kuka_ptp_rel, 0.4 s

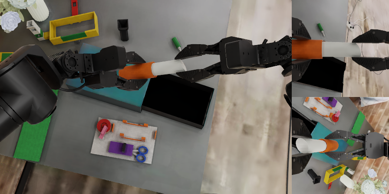R joints -43 -46 32 -121 -15 45 64, 491 -48 229, 23 72 -65, 95 -2 31, 33. L joints 83 125 79 -103 47 19 -39, 510 58 175, 22 -67 -71, -95 1 -31, 43. Camera 197 81 901, 31 -4 -95, -12 -99 0

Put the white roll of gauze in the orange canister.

R: PTP_REL {A1 -0.33, A2 1.16, A3 1.15, A4 0.35, A5 0.74, A6 0.33, A7 -0.66}
R: GRIP(20.0)
L: GRIP(30.3)
